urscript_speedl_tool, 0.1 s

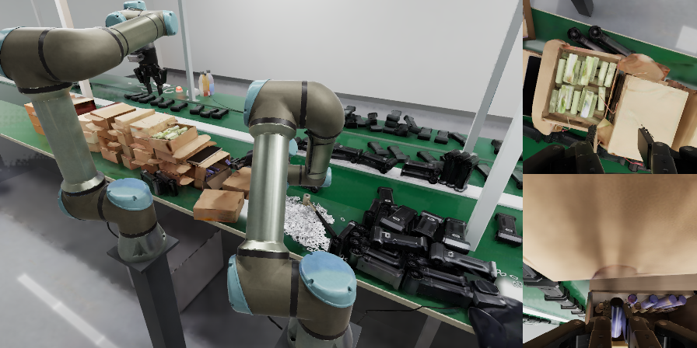R -122 615 1158, -73 50 47, -54 0 -84, 13. L -439 319 1252, 3 100 8, -96 1 27, 44. Camera 710, 0 49 87, 100 0 0

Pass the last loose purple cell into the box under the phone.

speedl(in_tool([-0.055, 0.002, 0.126, 0.00, 0.00, 0.00]), a=5) # right
rq_move(254) # right
speedl(in_tool([0.000, 0.000, 0.000, 0.00, 0.00, 0.00]), a=5) # left
rq_move(127) # left
